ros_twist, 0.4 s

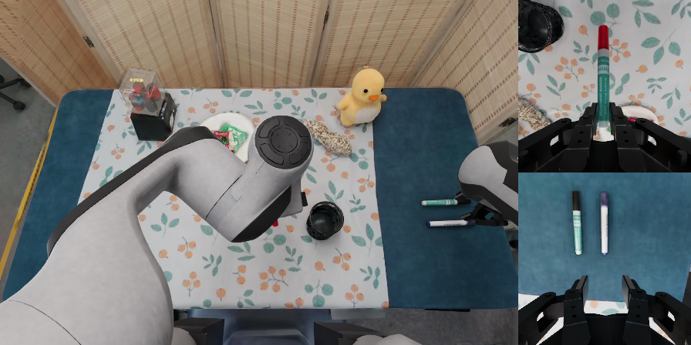R 360 -445 186, 0 0 -100, -100 -6 0, 40. L 394 20 237, 24 5 -97, -23 97 -1, 14. Camera 141 24 861, 40 2 -92, 3 -100 -1

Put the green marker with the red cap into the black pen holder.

right_twist: {linear: {x: 0.000, y: 0.000, z: 0.000}, angular: {x: 0.00, y: 0.00, z: 0.00}}
right_gripper: {position: 0.040}
left_twist: {linear: {x: -0.006, y: -0.115, z: 0.009}, angular: {x: 0.06, y: -0.25, z: 0.00}}
left_gripper: {position: 0.000}
